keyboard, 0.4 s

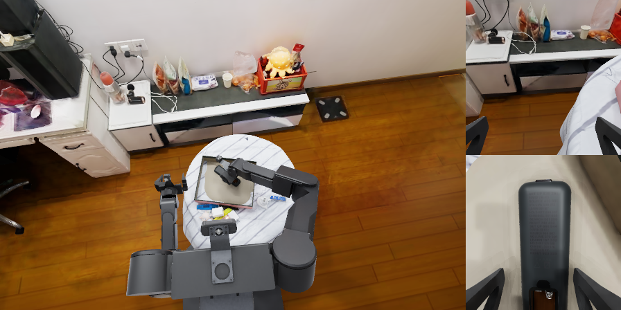R -39 1208 457, -30 95 8, 60 12 79, 63. L -308 1135 429, -9 37 92, 100 3 9, 99. Camera 1238, -1 90 43, 100 1 0

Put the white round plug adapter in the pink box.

R> d36 r53 s25 k1 q1 l3
